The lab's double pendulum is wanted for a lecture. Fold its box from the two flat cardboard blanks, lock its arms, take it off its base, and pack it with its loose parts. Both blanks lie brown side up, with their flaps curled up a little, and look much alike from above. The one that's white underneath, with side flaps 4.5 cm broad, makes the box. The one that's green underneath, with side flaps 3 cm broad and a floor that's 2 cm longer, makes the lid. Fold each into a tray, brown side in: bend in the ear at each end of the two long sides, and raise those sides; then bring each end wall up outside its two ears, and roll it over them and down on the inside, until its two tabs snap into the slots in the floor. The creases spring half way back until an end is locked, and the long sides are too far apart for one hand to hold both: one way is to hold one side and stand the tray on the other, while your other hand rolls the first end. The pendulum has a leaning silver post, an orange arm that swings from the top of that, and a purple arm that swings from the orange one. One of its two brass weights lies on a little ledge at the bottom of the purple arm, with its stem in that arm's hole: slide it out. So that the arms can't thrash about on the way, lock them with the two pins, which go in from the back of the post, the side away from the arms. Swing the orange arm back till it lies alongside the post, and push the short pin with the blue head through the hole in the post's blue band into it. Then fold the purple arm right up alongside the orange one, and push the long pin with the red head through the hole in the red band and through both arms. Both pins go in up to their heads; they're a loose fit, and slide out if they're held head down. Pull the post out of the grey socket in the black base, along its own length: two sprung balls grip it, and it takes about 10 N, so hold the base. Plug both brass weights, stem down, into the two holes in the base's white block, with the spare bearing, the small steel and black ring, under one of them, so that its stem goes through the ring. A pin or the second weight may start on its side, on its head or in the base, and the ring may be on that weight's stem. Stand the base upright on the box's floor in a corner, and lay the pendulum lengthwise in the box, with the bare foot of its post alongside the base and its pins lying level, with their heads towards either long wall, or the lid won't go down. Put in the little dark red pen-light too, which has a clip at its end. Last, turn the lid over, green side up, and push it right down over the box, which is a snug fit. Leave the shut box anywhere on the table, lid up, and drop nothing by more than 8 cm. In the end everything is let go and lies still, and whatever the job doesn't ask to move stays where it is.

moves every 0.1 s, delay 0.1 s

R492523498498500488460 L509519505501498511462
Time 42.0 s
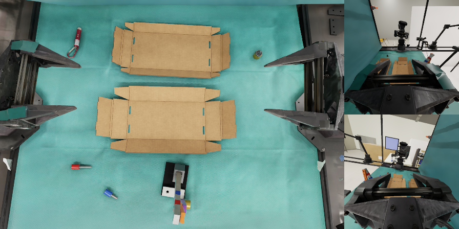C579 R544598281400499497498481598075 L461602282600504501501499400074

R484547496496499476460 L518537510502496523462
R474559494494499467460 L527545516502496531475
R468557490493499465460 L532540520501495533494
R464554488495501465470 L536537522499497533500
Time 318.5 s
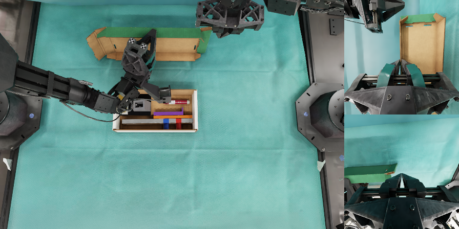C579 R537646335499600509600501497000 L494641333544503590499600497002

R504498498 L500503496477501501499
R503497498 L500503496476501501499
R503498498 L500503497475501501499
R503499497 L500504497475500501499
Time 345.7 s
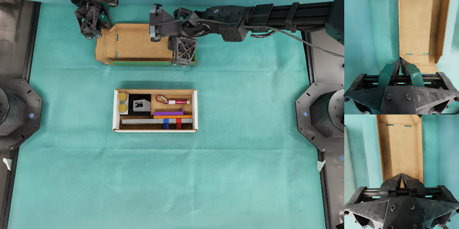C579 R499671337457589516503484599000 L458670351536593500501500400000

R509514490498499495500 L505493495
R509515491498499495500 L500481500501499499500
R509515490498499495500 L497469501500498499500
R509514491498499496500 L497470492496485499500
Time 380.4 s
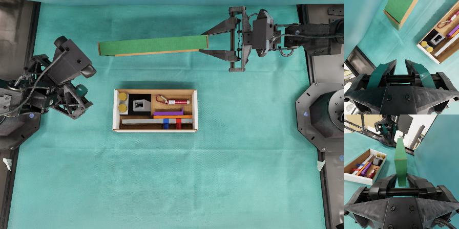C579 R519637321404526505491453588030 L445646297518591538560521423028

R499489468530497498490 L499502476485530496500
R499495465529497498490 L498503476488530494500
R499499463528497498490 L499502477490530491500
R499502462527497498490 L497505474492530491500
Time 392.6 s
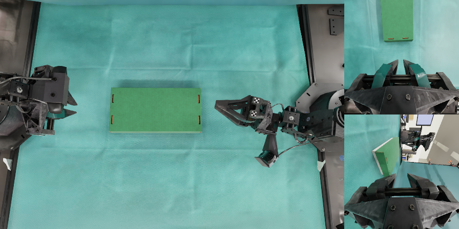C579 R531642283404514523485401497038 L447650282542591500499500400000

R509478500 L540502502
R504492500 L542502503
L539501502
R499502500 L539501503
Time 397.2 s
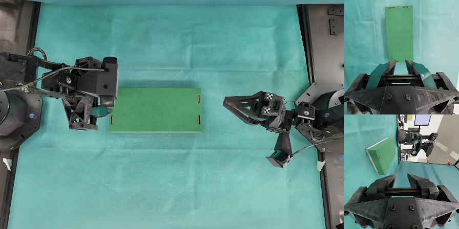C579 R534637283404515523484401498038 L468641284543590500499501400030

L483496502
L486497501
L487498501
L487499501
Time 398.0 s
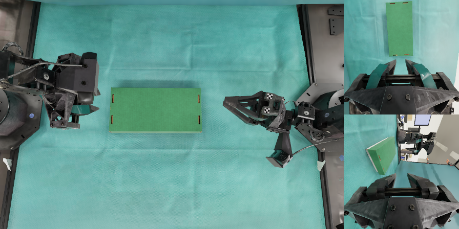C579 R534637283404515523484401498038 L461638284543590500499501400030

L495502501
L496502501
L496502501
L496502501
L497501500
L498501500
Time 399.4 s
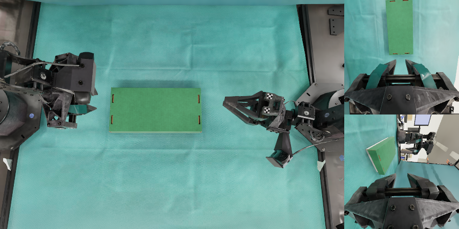C579 R534637283404515523484401498038 L460639284543591500499501400030

hold
hold
hold
hold
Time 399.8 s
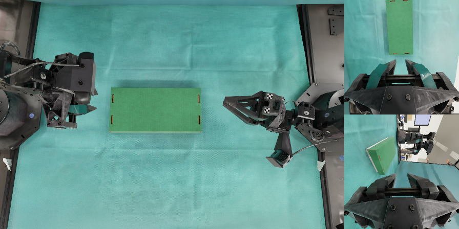C579 R534637283404515523484401498038 L460639285543591500499501400030

done
